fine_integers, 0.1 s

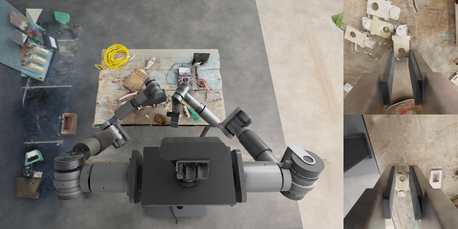R 366 16 25, 0 -1 -100, 99 -17 0, 12. L 458 149 22, -1 -1 -100, 24 -97 1, 12. Camera -43 55 1203, 35 -1 -94, 0 -100 1
36611,1559,2456,23977,20230,-105,1213,45845,14887,2159,31096,3852,-150,1216

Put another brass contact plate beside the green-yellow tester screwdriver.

36620,1551,2446,23977,20227,-107,962,45984,14931,2298,31017,3865,-86,1008
